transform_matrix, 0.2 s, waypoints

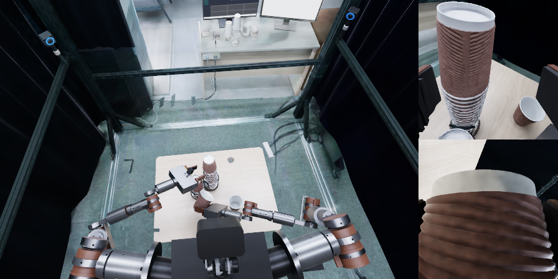R 304 72 165, 37 87 -31, -44 46 77, 69. L 438 59 361, 45 -82 -34, -83 -53 17, 68. Camera -83 15 1514, 53 -2 -85, -8 -100 -3
right matrix: -0.818 -0.439 0.373 0.304 0.149 0.463 0.873 0.072 -0.556 0.770 -0.313 0.165; gripper: 0.069
left matrix: 0.320 -0.834 0.449 0.438 -0.212 -0.525 -0.824 0.059 0.923 0.169 -0.345 0.361; gripper: 0.068

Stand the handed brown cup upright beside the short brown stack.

right matrix: -0.708 -0.607 0.361 0.304 -0.010 0.520 0.854 0.094 -0.706 0.601 -0.374 0.141; gripper: 0.066
left matrix: 0.361 -0.836 0.413 0.471 -0.396 -0.538 -0.744 0.051 0.844 0.105 -0.526 0.395; gripper: 0.067
